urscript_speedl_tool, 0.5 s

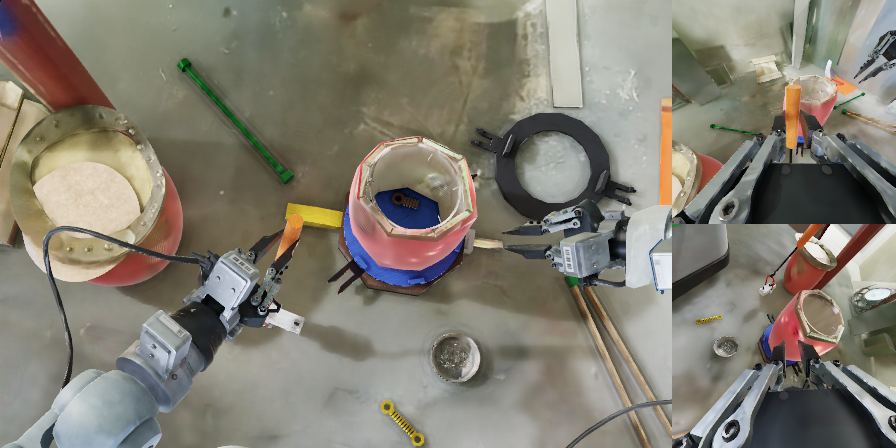R 222 950 205, -73 67 15, -22 -44 87, 19. L -58 892 193, 55 45 71, 79 -1 -61, 19. Camera 1247, 0 97 23, 100 0 0

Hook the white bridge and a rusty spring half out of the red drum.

speedl(in_tool([0.000, 0.000, 0.000, 0.00, 0.00, 0.00]), a=5) # right
rq_move(210) # right
speedl(in_tool([-0.118, 0.046, -0.008, 0.21, -0.14, -0.09]), a=5) # left
rq_move(255) # left
